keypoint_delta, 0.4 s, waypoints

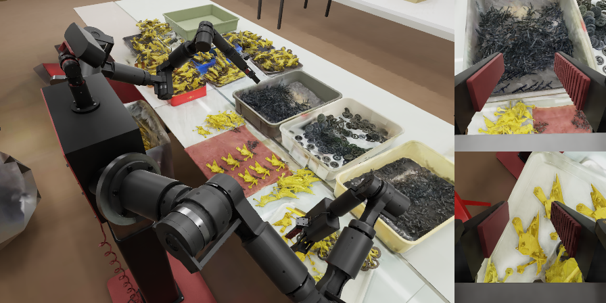R 211 876 481, -39 92 7, 17 0 99, 48. L 130 690 1238, 59 75 29, 45 0 -89, 58. Camera 956, 0 69 73, 100 -1 0

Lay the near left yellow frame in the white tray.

done
